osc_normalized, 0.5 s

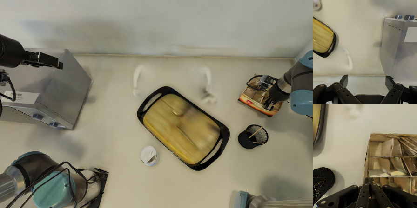R 479 -383 87, 0 0 -100, 89 -46 0, 3. L 373 450 418, 45 -1 -89, 1 100 -1, 87. Camera 87 1 781, 44 16 -88, 16 -98 -10

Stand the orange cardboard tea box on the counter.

[-0.002, 0.004, -0.059, 0.000, 0.000, 0.000, 0.93, 0.000, 0.000, 0.000, 0.000, 0.000, 0.000, -1.00]
